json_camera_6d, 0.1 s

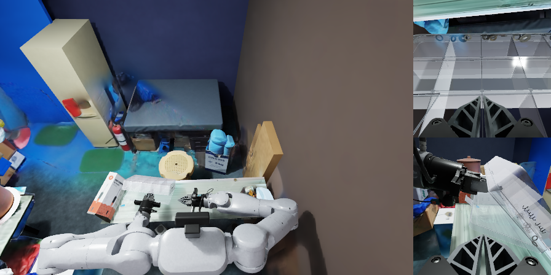R -152 353 1082, -96 5 28, 14 -76 63, 0. L -314 302 1110, 10 -61 78, -99 -11 5, 2. Camera 1220, 2 -64 -77
{"right": {"position": [-0.152, 0.353, 1.082], "rotation": [-0.241, -0.646, -0.724, 0.142, -0.762, 0.632], "gripper": 0.000}, "left": {"position": [-0.314, 0.302, 1.110], "rotation": [-0.052, 0.782, 0.622, -0.993, -0.106, 0.049], "gripper": 0.002}}

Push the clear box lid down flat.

{"right": {"position": [-0.152, 0.353, 1.082], "rotation": [-0.242, -0.646, -0.724, 0.142, -0.761, 0.632], "gripper": 0.000}, "left": {"position": [-0.314, 0.302, 1.109], "rotation": [-0.041, 0.758, 0.651, -0.994, -0.099, 0.053], "gripper": 0.000}}
